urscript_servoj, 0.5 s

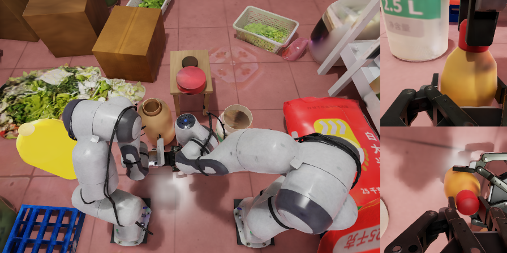R joints 44 -9 7 -153 2 144 38, 261 23 142, 1 0 -100, -19 98 0, 34. L joints -16 23 5 -163 -110 99 3, 262 15 67, 13 -97 -21, -99 -14 1, 69. Camera -83 -12 1107, 46 2 -89, 1 -100 -2
servoj([0.7663, -0.1606, 0.1240, -2.6685, 0.0373, 2.5192, 0.6577]) # right
rq_move(156) # right
servoj([-0.2852, 0.4054, 0.0932, -2.8383, -1.9128, 1.7205, 0.0564]) # left
rq_move(57) # left

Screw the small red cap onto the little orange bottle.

servoj([0.7664, -0.1952, 0.1225, -2.6543, 0.0415, 2.4707, 0.6444]) # right
rq_move(112) # right
servoj([-0.2600, 0.3837, 0.1063, -2.8597, -1.8815, 1.7173, 0.0684]) # left
rq_move(0) # left
